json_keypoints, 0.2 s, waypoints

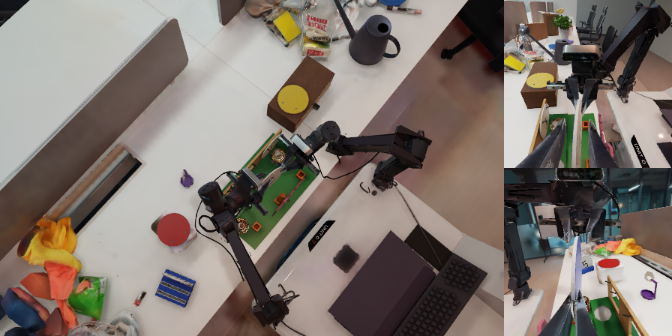R 280 -43 241, 14 99 10, 99 -12 -11, 4. L 293 22 295, -16 -96 -25, -98 14 12, 24. Camera 152 249 1498, 16 -18 -97, -76 -65 0
{"right": {"points": [263.6, -161.4, 228.2, 268.2, -41.7, 241.9, 291.7, -44.7, 239.3]}, "left": {"points": [312.7, 136.3, 324.5, 271.8, 24.6, 297.5, 314.8, 18.7, 292.2]}}

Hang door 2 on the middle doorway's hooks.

{"right": {"points": [263.7, -161.4, 228.2, 270.1, -41.9, 241.6, 289.8, -44.4, 239.5]}, "left": {"points": [311.6, 132.4, 324.2, 272.7, 20.4, 295.3, 316.1, 15.2, 290.5]}}
